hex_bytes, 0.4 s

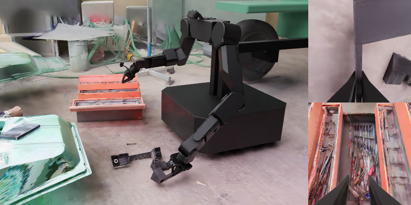R -220 662 2254, -67 74 -7, -11 0 99, 31. L 97 883 1396, -39 91 15, -62 -38 68, 8. Camera 925, 0 34 94, 100 0 0

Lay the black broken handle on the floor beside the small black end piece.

800800800800800800AE47F77D3863800800800FFF
